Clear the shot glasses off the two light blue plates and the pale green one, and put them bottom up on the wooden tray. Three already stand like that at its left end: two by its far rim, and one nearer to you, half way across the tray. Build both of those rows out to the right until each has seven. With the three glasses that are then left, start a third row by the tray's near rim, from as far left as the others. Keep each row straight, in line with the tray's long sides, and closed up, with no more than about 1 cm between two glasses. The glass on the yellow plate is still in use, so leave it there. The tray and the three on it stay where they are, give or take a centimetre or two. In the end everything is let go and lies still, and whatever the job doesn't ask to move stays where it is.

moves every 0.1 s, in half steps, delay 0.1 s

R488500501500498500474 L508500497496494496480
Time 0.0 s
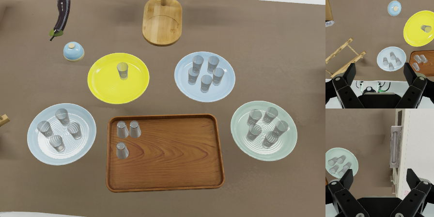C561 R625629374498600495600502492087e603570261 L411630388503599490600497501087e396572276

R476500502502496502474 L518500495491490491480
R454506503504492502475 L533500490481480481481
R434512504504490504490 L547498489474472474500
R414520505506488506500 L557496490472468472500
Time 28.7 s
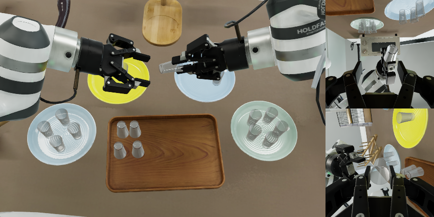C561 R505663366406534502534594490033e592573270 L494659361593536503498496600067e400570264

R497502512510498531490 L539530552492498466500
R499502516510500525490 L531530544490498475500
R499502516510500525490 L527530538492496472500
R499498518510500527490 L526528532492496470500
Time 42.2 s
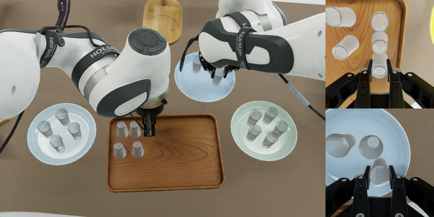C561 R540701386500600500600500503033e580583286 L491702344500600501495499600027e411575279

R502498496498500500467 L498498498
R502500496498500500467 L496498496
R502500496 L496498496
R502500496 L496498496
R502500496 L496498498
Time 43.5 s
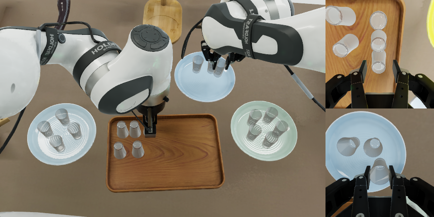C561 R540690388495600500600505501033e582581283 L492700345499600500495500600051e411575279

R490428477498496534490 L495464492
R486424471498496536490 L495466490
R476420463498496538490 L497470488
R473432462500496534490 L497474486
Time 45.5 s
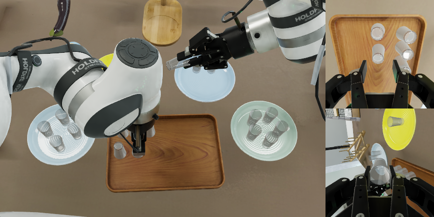C561 R509664370412547496547588500033e591574271 L485694330498600499495501600051e407571260

R489498487504502524490 L492498493
R487500487504502528490 L490496497
R487504489504502526490 L494496498
R488508493502504534490 L496496500
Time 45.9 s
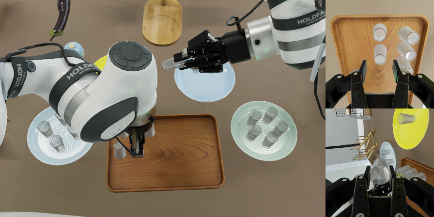C561 R507662368407537496537593500033e591575273 L484694328500600500496500600051e407571258

R486506495503504540490
R492506499503504548490
R500508500503504550490 L504504502
R504508504503504544490 L504504502
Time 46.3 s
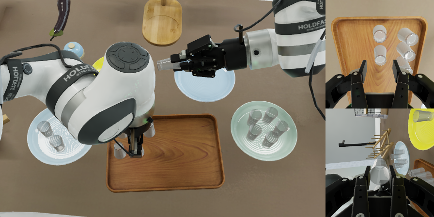C561 R504662367401516495516599499033e590577278 L484693328500600501496499600051e406571256

R506508504502506536490 L504504502
R502506504503506522490 L504504502
R500502504503506512490 L504504502
R498496504504506506490 L504504502
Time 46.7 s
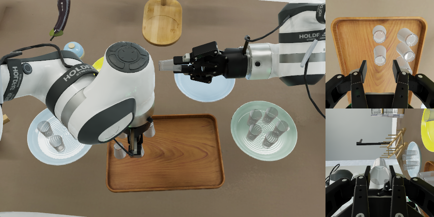C561 R505664367400502495502600498033e590580284 L484693329500600501496499600051e406571256

R498492504504506504490 L504504500
R498494504504506504490 L504504500
R500494504504506504490 L504504500
R502498502504504502490 L504504500
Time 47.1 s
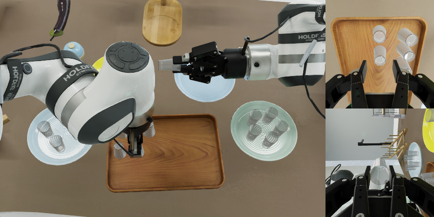C561 R505663367400501496501600499033e590580285 L484693329500600501496499600051e406571256

L506502502
R502502498 L506502502
R502504496 L504500502
R500504496 L504498502
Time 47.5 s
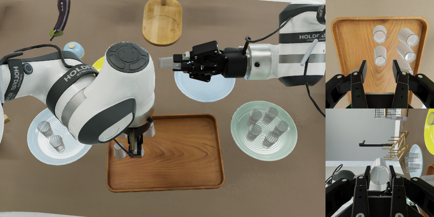C561 R505662368400500497500600500033e590580285 L484694328500600500496500600051e407571257

R500502496 L504498502
L504498502
L504498502
hold
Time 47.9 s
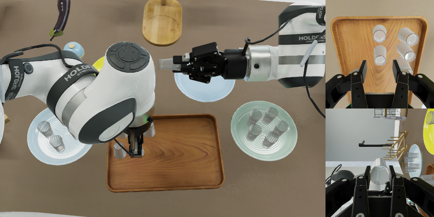C561 R505663368400500497500600500033e590580285 L484694329500600500496500600051e407571257

hold
hold
hold
hold
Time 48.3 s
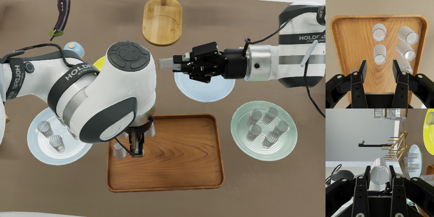C561 R505663368400500498500600501033e590580284 L485694329501600500496500600051e407571258

hold
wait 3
L498514500
L498530500
L498542500
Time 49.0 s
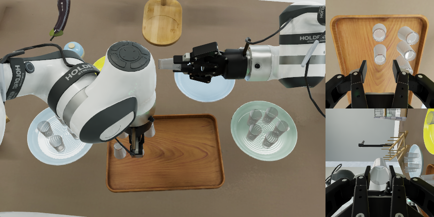C561 R505663367400501498501600501033e591580284 L485694328500600500496500600051e407571259

L498550502
L496548504
L494540504
L492528505
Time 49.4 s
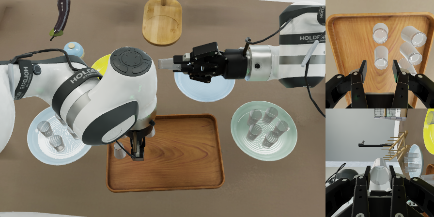C561 R505663367400501498501600501033e591580284 L485700328501600498497502600051e408571262

L492516505506496502500
L490508505506496502460
L490506505506498502460
L490504505506498502460
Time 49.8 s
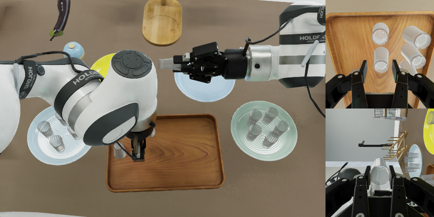C561 R505663367400501498501600501033e591580284 L485701328501600497497503600032e409572264

L490504505506498502468
L490504503506498502474
L490504503506498502474
L490504503504498500474
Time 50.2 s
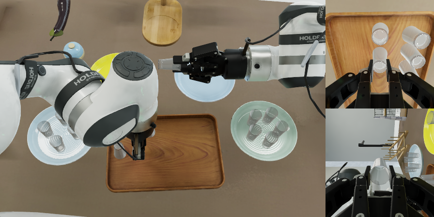C561 R505663367400501498501600501033e590580284 L486702328500600499496501600025e409572264

L490504503
L490504503
L490504503
L490504503
L486502503
L484498503
L478498501
L474498502
L472500500
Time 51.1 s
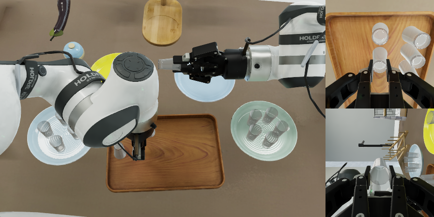C561 R505663367400501498501600500033e590580284 L485701328500600499496501600025e409572264

L468502500
L470502500
L470504498
L470504498
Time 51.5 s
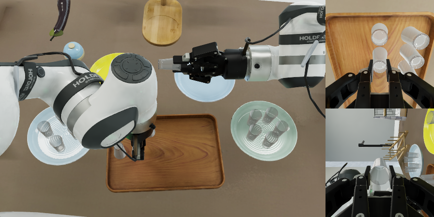C561 R505663367400501498501600500033e590580284 L485701329501600500496500600025e409571264

L470504498
L472504498500500502526
L472504498500500502526
L472502498500500502526
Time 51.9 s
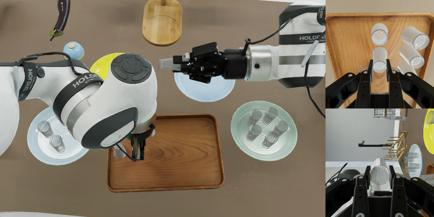C561 R505663367400501498501600500033e590580284 L485702329501600500496500600034e409571263

L474502498500500500517
L486494499
L496486500
L504484498
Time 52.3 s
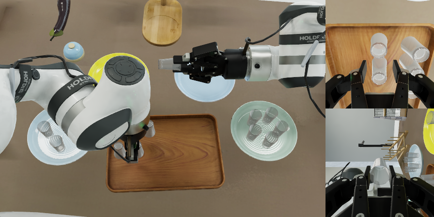C561 R505663367400501498501600500033e590580284 L481704329500600500496500600051e408571263

L506486496
L506494494
L503500492
L503504492
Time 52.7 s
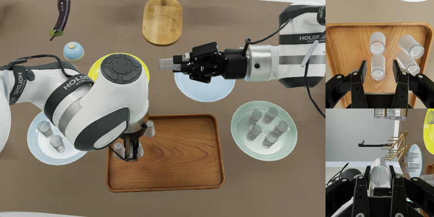C561 R505663367400501498501600500033e590580284 L481701329501600501496499600051e408571260

L502504496
L502492498
L502482500
L502460502499500492500
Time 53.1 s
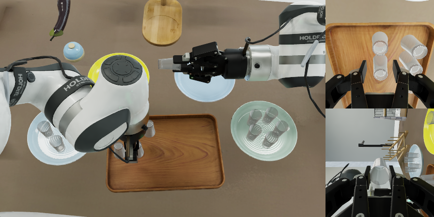C561 R505662367400501498501600500033e590580284 L481702328501600500496500600051e407571259

L504440504501500484500
L504424506502500472500
L500420504504500462500
L497422522505500456516
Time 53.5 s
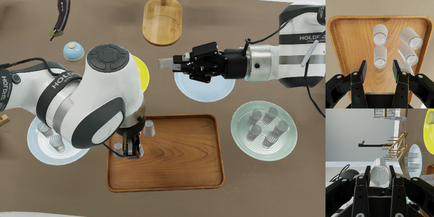C561 R505662367400501498501600500033e590580284 L484693328515599498496503600051e404570254

L495426544509500451516
L496438568509498457515
L499452582506498464500
L504462590504498468500
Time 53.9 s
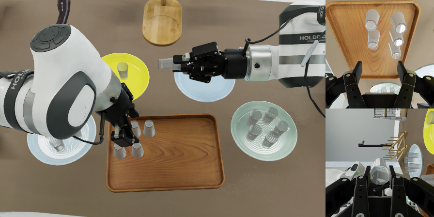C561 R505662367400501498501600500033e590580284 L483681336539592501496501600067e398570247

L509474578502500476500
L517476583500500476500
L524476589500500474500
L526476599498500472500
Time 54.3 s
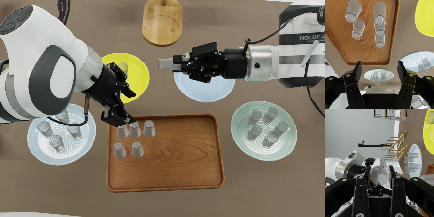C561 R505663367400501498501600500033e590580284 L483674345552585504496498600067e396570250

L522488589497500478500
L524488593496502474500
L526484597496502466500
L523490585496502470500
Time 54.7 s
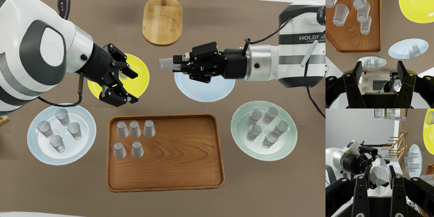C561 R505663367400501498501600500033e590580284 L485668356565575504496498600067e397570256

L521492579496502466500
L523492575498500462500
L530494558497500456500
L533500546499500454500
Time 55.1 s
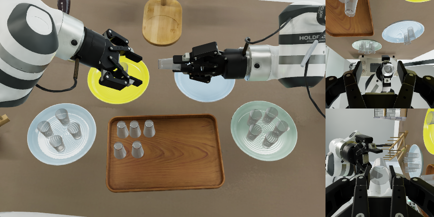C561 R505663367400501498501600500033e590580284 L488662363581559504497499600067e398570262

L542510535499500454500
L548518531499500454500
L536526528496500470500
L532532526496502472500
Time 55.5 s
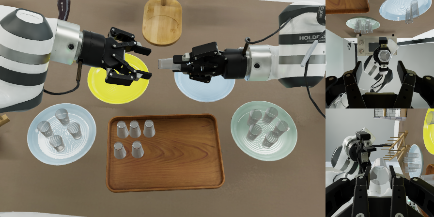C561 R505663367400501498501600500033e590580284 L495659365593536504497498600067e399571268

L530528526496502472500
L530526528496500472500
L520530529497500482500
L516532529495500482500
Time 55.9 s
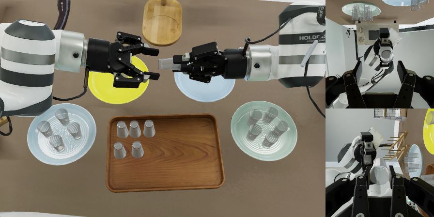C561 R505663367400501498501600500033e590580284 L499659365598522503497498600067e401572274

L516530527497500480500
L518528527496500474500
L514534527495500478500
L514538525495500480500
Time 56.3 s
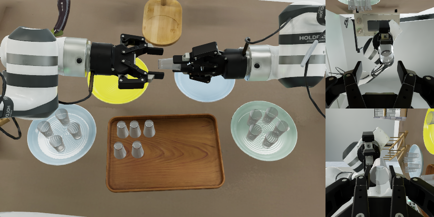C561 R505663367400501498501600500033e590580284 L501658365600508503497498600067e403573278

L514536527495500480500
L512534525495500486500
L508534526496502494500
L504534524
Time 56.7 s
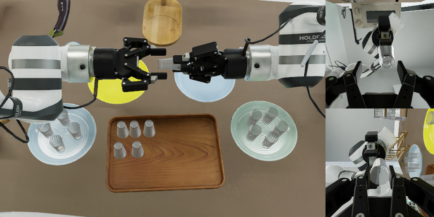C561 R505663367400501498501600500033e590580284 L503658365600499503497498600067e405575283

L502532524
L501532520494500502500
L501534520494500502500
L501532516494500502500
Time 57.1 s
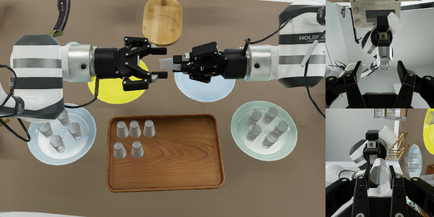C561 R505663367400501498501600500033e590580284 L503659367600499504496498600067e405576285

L503526512
L504516506
L504506500
L502498496
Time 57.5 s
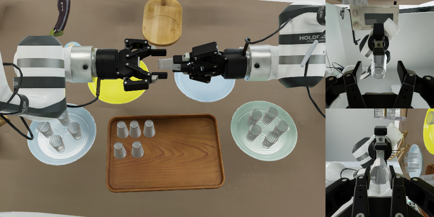C561 R505663367400501498501600500033e590580284 L503663369600500504496500600067e406577288

L500494494
L498494494
L496494494
L496494494
L496494494
L496494494
L496494494
L496494494
L498496494
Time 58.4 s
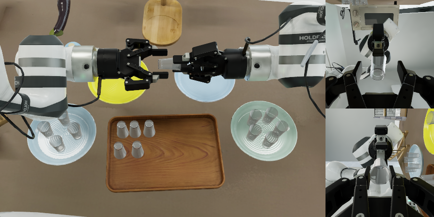C561 R505663367400501498501600500033e590580284 L504663369600500503497500600067e407578288

L498498494
L498502494
L498504494
L498504496
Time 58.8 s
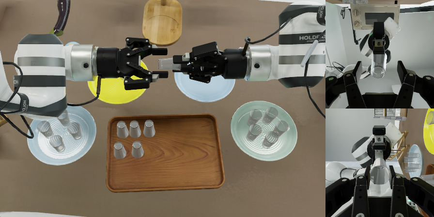C561 R505663367400501498501600500033e590580284 L503662368600500503497500600067e406577288

hold
hold
hold
hold
L500500502500500500460
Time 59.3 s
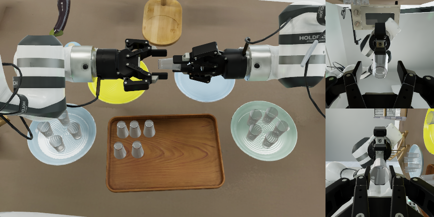C561 R505663367400501498501600500033e590580284 L503662368600500503497500600067e406577287

L500502502500500500460
L500502502500500500460
L500502502500500500460
L500502502500500500468
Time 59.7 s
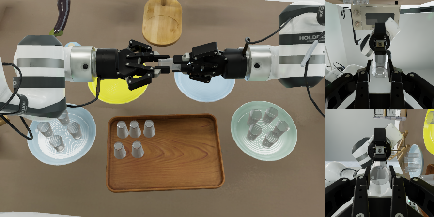C561 R505663367400501497501600500033e590580284 L503662368600500503497500600027e406577287

L500502500500500500473
L500502500500500500473
L500502500500500500473
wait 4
R502500502500500500529
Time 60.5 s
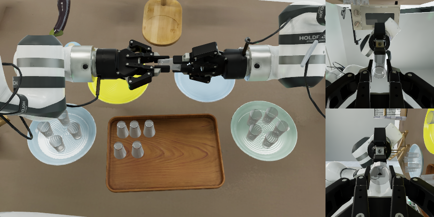C561 R505663367400501497501600500033e590580284 L503662368600500503497500600027e406577287

R504500502500500500529
R510502501504498496529 L490502501501500508490
R514502501507494490521 L480502501499500514490
R518502501517486479509 L472500494500500528490
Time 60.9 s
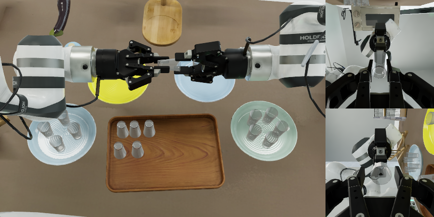C561 R506663368400502497502600501062e591580284 L502664368600503503497500600027e406576286

R522500505524482468500 L465492486498500538490
R523502513530480462500 L468488474499498544490
R523504519532480460500 L475484459499498548490
R519510523530480460500 L488490441499498548490
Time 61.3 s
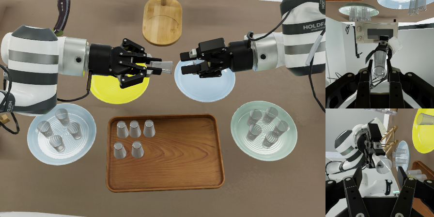C561 R510665369402518488516598515061e591580284 L497665367597524502498500600027e403574278

R518516527530480460500 L497498428499498548490
R518526531529480458500 L501506424499498548490
R518534535529480458500 L501512422499498548490
R519540539528480460500 L499516424497498548490
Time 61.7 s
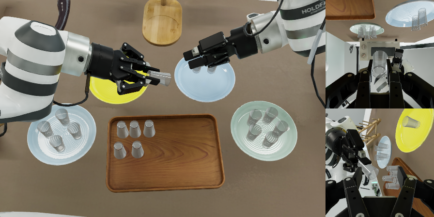C561 R514667373410540481533589533061e590580284 L497667358587549502497500600027e400571266

R517544541528478460500 L499518426497498546490
R517550543528478460500 L499522428499498546490
R517552547528478460500 L499526428499498546490
R515550547530480460500 L501528428499498546490
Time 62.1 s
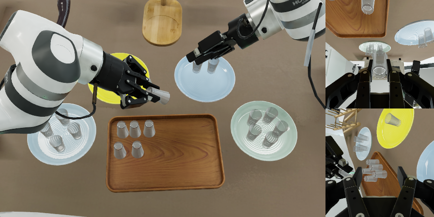C561 R518673377423560479544575549061e588581285 L496671348571570502497500600027e399570257

R517548547530480460500 L501528428499498546490
R517546545530478460500 L499528428499498546490
R519546545530478462500 L498528430499498546490
R519544547530478462500 L494528438499498548490
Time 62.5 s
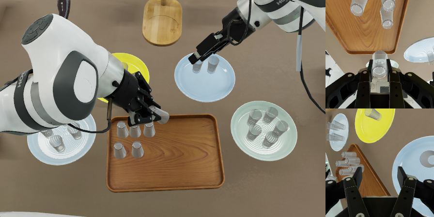C561 R521679383439577481551556565061e585583287 L497676337551586501497501600027e400570252

R519546547530480462500 L493528446499498548490
R519544545528480462500 L493528458497498546490
R517540541526482466500 L496522470497498540490
R512532535520486473500 L501514484496498532490
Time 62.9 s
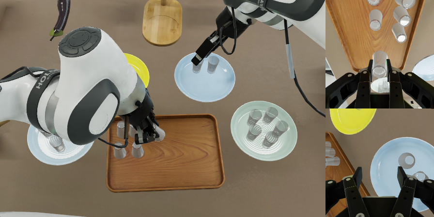C561 R524685388457589487552536578061e582584288 L495682330528596503496498600027e402570250

R510528529519488477500 L507514492496498528490
R510526525517490479500 L512516497494500526490
R508524524517490479500 L516518501491500523490
R505522520515490481500 L520520503491500521490
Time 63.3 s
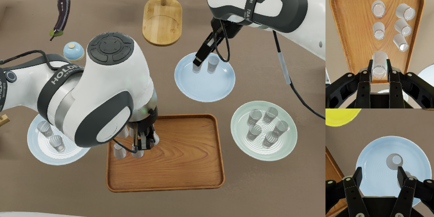C561 R526689391467594492549524584061e580585289 L493683329513599505496496600027e404571251

R503518516511494485500 L522516503491500515490
R503516514511494485500 L522516503491500515490
R507518516513494485500 L520516501491500517490
R505516514511496485500 L518514501491500517490
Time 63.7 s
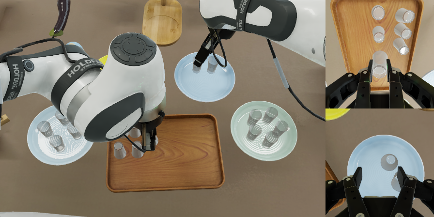C561 R527691393474597496547516587061e578586289 L492685329505600504496496600027e407571255

R503514510507498490500 L522510501491500511490
R500510506506500494500 L522506501492500505490
R502508504 L518504501492500503490
R502506504 L516504501494500502490
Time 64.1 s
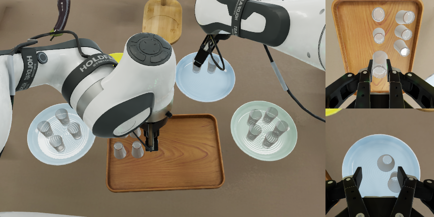C561 R527692394477597498546512588061e577586289 L493686329501600503496497600027e408571259

R502506504 L514502499
R500506500 L516502499
R500506498 L512504499
R500504498 L508504501
